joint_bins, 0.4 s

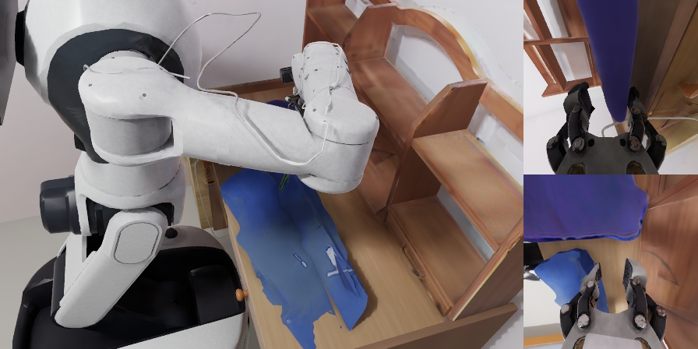R joints 3 -65 -12 -98 -16 -11 54, 395 36 169, 12 40 -91, 99 -5 11, 40. L joints 108 -37 -22 -108 170 35 -67, 175 228 57, 95 -8 -30, -30 2 -95, 63. Camera 49 -735 833, 19 68 -71, 96 -28 0

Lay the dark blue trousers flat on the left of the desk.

128 128 128 128 128 128 128 85 141 174 130 71 122 111 121 134
